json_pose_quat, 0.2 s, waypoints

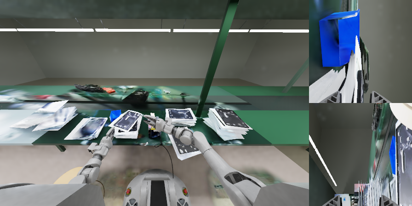R 441 95 200, 52 85 0, 0 0 -100, 40. L 428 377 85, 100 -1 -6, 6 0 100, 29. Base. Camera -119 25 672, 87 0 -50, 0 -100 0
{"right": {"position": [0.441, 0.095, 0.200], "rotation": [0.680, -0.681, 0.192, -0.191], "gripper": 0.040}, "left": {"position": [0.428, 0.377, 0.085], "rotation": [0.488, 0.514, 0.514, 0.483], "gripper": 0.029}, "base": [0.000, 0.000, 0.000]}

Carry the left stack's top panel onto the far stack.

{"right": {"position": [0.441, 0.096, 0.199], "rotation": [0.680, -0.682, 0.190, -0.190], "gripper": 0.042}, "left": {"rotation": [0.489, 0.514, 0.513, 0.484], "gripper": 0.030}}
